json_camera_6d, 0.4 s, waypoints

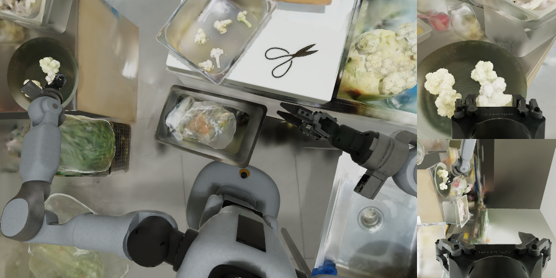R 147 -64 565, -88 -44 19, -19 -5 -98, 101. L -634 -251 1103, -34 -56 76, 80 -60 -8, 63. Camera 1019, -11 -2 -99
{"right": {"position": [0.147, -0.064, 0.565], "rotation": [-0.438, 0.898, 0.038, -0.188, -0.050, -0.981], "gripper": 0.101}, "left": {"position": [-0.634, -0.251, 1.103], "rotation": [-0.498, -0.577, -0.648, 0.797, -0.599, -0.079], "gripper": 0.063}}

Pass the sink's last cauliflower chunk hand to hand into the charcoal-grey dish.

{"right": {"position": [0.147, -0.064, 0.565], "rotation": [-0.438, 0.898, 0.038, -0.188, -0.050, -0.981], "gripper": 0.102}, "left": {"position": [-0.648, -0.269, 1.134], "rotation": [-0.498, -0.578, -0.647, 0.796, -0.601, -0.075], "gripper": 0.053}}
